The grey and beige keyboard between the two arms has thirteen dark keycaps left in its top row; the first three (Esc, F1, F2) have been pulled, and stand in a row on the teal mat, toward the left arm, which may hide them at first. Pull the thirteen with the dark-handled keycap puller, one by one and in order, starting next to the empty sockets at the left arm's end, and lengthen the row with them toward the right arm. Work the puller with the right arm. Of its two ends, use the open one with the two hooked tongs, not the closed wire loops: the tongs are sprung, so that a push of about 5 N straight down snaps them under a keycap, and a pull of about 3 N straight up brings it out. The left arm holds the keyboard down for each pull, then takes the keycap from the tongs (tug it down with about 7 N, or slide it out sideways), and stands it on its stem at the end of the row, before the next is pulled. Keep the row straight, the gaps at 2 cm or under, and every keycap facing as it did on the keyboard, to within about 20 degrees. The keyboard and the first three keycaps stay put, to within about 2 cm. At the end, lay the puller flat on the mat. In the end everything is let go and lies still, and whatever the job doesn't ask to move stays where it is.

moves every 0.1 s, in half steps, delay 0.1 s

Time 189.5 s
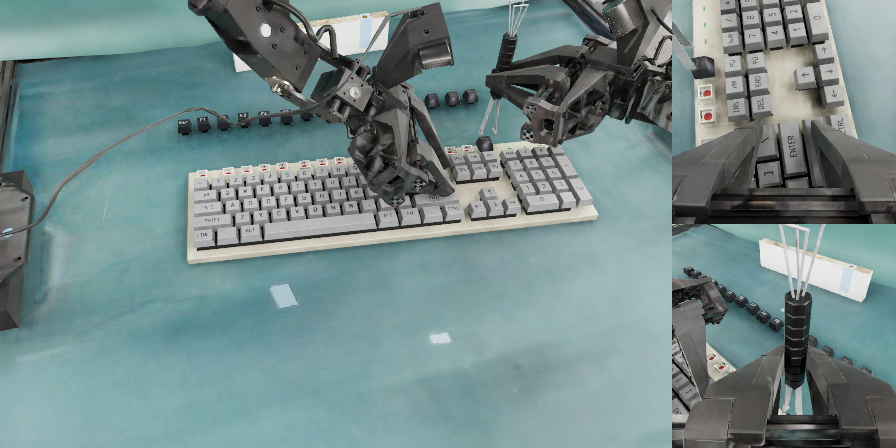C548 R541593389423513562563499578011 L531614368577564500499500400032

L496510499
L496512499
L494512500
L494510500
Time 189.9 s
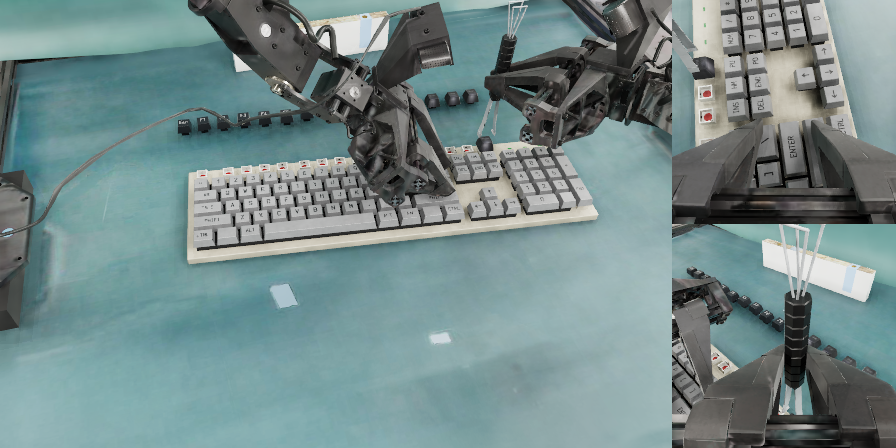C548 R541593389422513562562500578011 L531614368577564500499500400032

R500502500498506501490 L494512500
R502506499498512501490 L496510499
R502512499500510500490 L496510499
R502516501 L493512498
R503520503 L496510499
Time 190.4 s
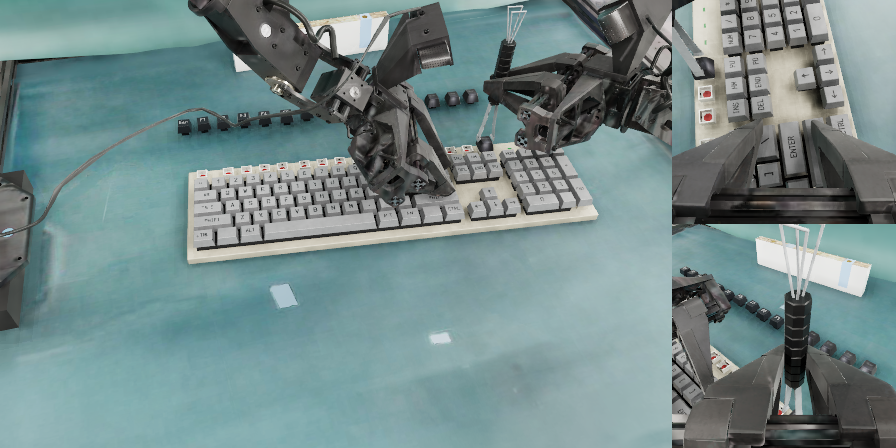C548 R541595388425513565566500576011 L531614368577564500499500400032

R502524501 L496510499
R500526500 L496510499
R501528502 L496510499
R501516502 L494512500
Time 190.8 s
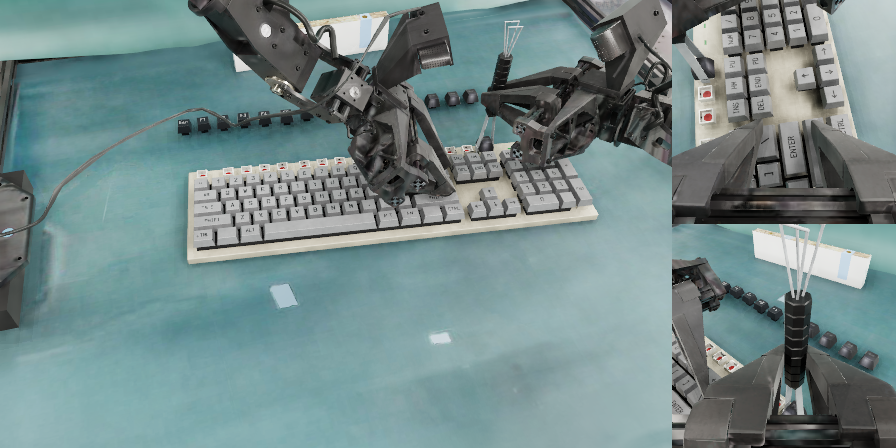C548 R541599388425512566566501575011 L531614368577564500499500400032

R501510502 L496510499
R503494503 L496510499
R503476503 L496510499
R504460505 L496510499
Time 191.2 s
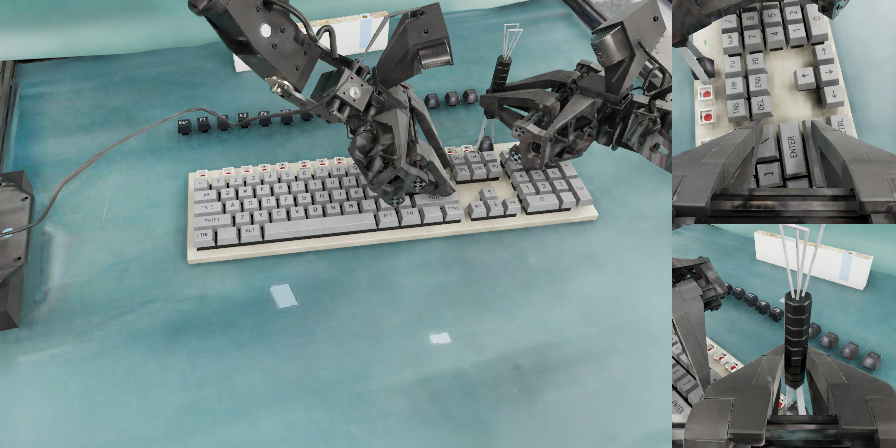C548 R541599388425512565566500575011 L531614368577564500499500400032

R503444503 L496510499
R508450512 L494500500
R512462520 L496488499
R519482538 L499466502
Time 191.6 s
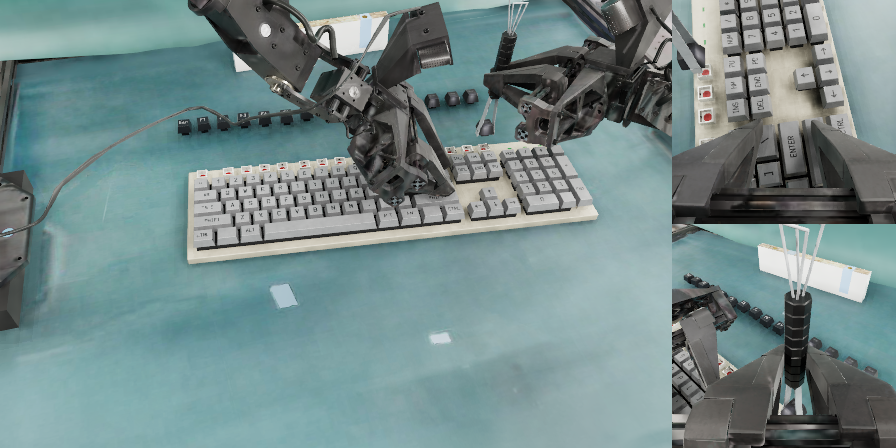C548 R541591388425512565566501575011 L531614368577564499499500400032

R529494556 L503446510
R532504568 L517448539504498499500
R532504570 L534452567507496494500
R525502551500500500490 L530462560506496492500
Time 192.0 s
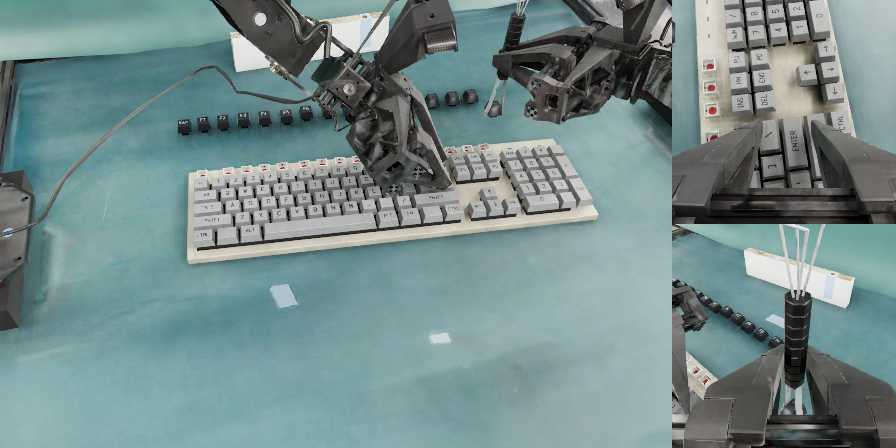C548 R544590395425512565566501576011 L530611370574567499501498400032

R523504550 L527474565505494495500
R524508555 L533484565501494498500
R520508548 L531484558503496497500
R520508555 L529484566503496497500
